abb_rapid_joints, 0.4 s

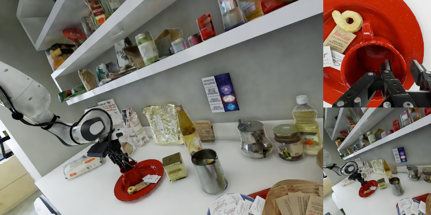R joints -1 33 11 -117 -12 148 13, 575 113 70, -1 0 -100, -11 99 0, 33. Camera 283 -613 477, 67 70 -25, 60 -71 -37
MoveAbsJ [-0.5,32.6,10.8,-117.5,-12.2,148.1,12.6], vmax, fine, tool0;
g_MoveTo 32.7;

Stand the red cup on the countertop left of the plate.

MoveAbsJ [-0.4,32.6,10.7,-117.7,-12.5,148.9,13.8], vmax, fine, tool0;
g_MoveTo 0.2;
